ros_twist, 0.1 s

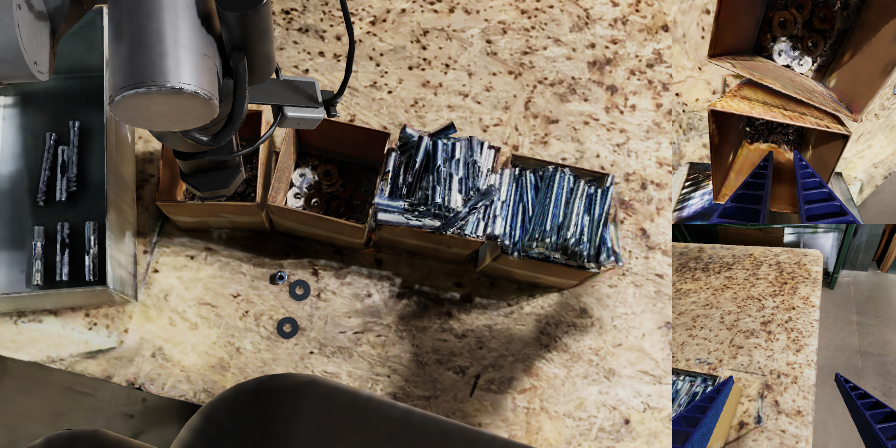R 437 -313 199, 78 23 -59, 26 -96 -2, 103. L 332 193 99, 1 1 -100, -88 -47 -2, 22. Camera 148 6 737, 24 7 -97, 29 -96 0

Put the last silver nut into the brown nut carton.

right_twist: {linear: {x: 0.000, y: 0.000, z: 0.000}, angular: {x: 0.00, y: 0.00, z: 0.00}}
right_gripper: {position: 0.103}
left_twist: {linear: {x: -0.042, y: -0.065, z: 0.084}, angular: {x: 0.03, y: -0.19, z: 1.01}}
left_gripper: {position: 0.031}
